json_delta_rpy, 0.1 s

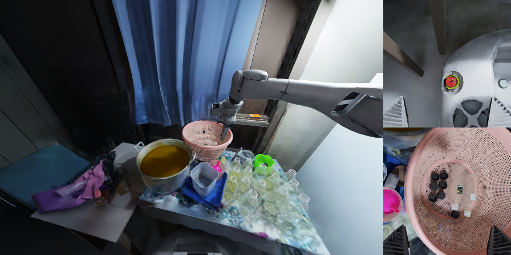R 624 -152 312, 38 7 -92, 92 2 39, 119. L 102 254 -122, 35 0 -94, 0 -100 0, 119. Base. Head 0 30. Camera 39 23 673, 86 1 -50, 1 -100 0

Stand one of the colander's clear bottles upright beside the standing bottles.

{"base": {"forward": 5.0, "left": 0.8, "turn_left": 0.1}}
